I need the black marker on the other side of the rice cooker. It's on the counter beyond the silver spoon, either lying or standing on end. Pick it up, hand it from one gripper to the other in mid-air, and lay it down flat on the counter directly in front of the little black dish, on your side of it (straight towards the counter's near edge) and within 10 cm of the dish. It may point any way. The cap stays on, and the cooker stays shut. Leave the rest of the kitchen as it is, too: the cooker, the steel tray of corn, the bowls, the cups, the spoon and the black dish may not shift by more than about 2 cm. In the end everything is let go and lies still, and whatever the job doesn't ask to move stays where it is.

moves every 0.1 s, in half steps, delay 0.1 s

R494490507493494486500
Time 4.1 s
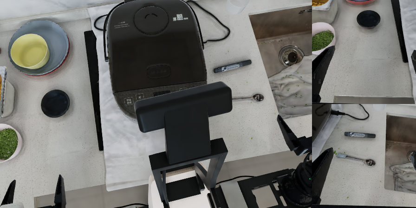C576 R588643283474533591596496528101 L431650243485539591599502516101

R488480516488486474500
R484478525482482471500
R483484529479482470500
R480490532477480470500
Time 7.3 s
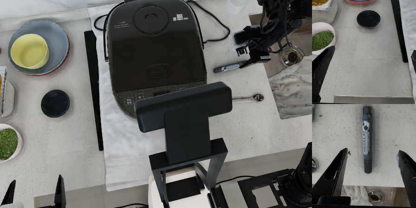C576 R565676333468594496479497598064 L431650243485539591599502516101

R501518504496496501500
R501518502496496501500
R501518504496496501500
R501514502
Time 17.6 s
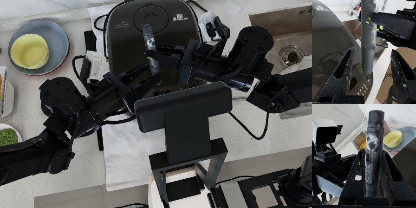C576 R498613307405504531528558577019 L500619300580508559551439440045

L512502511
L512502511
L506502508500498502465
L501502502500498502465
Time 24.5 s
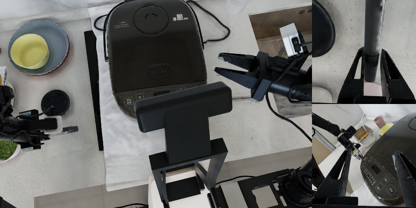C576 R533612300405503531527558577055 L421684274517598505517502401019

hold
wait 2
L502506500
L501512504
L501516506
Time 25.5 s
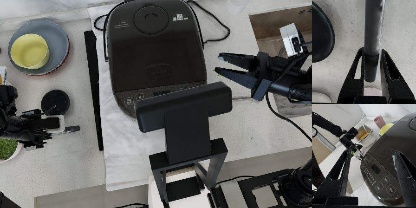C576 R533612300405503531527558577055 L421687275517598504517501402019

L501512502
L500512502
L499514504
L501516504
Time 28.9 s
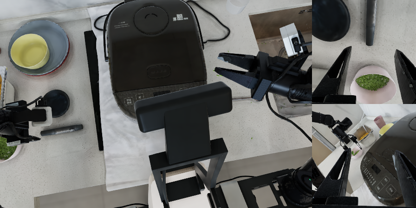C576 R533612300405503531527558577055 L419670277517599505517502401056

hold
hold
hold
hold
hold
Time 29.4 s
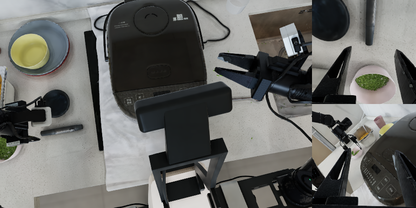C576 R533612300405503531527558577055 L419670277517598505517502402056

hold
hold
hold
hold
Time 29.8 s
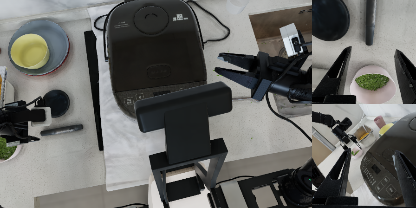C576 R533612300405503531527558577055 L419670277517598505517502402056

hold
hold
hold
hold
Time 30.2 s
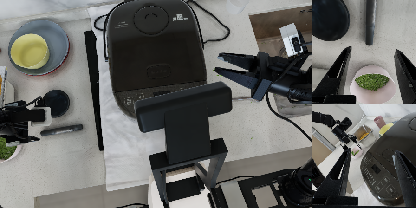C576 R533612300405503531527558577055 L419670277517598505517502402056

done
